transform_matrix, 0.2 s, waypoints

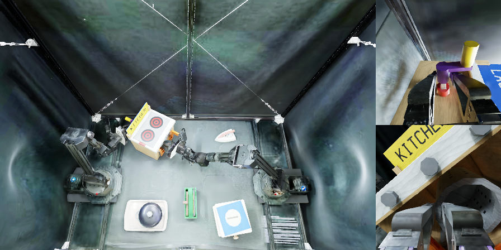R 216 157 112, 43 90 -2, 70 -35 -62, 8. L 328 318 87, 79 -59 -17, 14 -9 99, 21. Camera -219 12 1231, 44 -1 -90, 1 -100 1
right matrix: 0.565 0.705 0.429 0.216 -0.254 -0.346 0.903 0.157 0.785 -0.619 -0.016 0.112; gripper: 0.008
left matrix: 0.593 0.141 0.792 0.328 0.805 -0.090 -0.587 0.318 -0.012 0.986 -0.167 0.087; gripper: 0.021

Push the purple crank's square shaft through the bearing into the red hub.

right matrix: 0.566 0.705 0.428 0.216 -0.254 -0.344 0.904 0.157 0.784 -0.620 -0.016 0.113; gripper: 0.000
left matrix: 0.594 0.185 0.783 0.325 0.804 -0.123 -0.582 0.313 -0.012 0.975 -0.222 0.087; gripper: 0.000
